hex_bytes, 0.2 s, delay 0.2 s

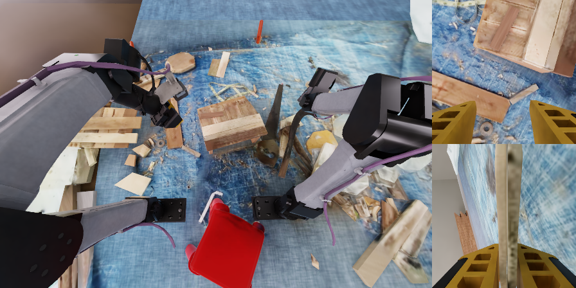R 467 491 439, 64 47 61, -34 88 -33, 11. L -132 393 251, 45 87 23, 56 -7 -83, 50. Camera 596, 1 94 34, 100 -1 0

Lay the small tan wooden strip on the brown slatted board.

800800800800800800FFF80B7FB7F67FD80E80975B
